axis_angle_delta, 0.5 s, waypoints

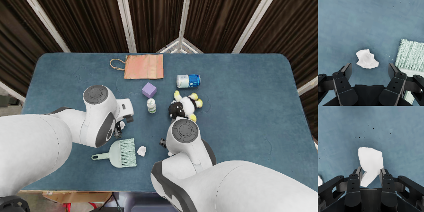R 351 -82 52, 1 0 -100, -27 -96 0, 32. L 446 175 48, 0 2 -100, -94 -35 -1, 68. Camera 225 -20 849, 38 2 -93, 4 -100 0

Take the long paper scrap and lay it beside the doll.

right position: 0.4 0.2 -2.8; rotation: 0.28 0.94 0.21 0.2; gripper: 0.0
left position: 0.4 -0.2 -2.5; rotation: -0.64 0.30 0.71 0.5; gripper: 6.9
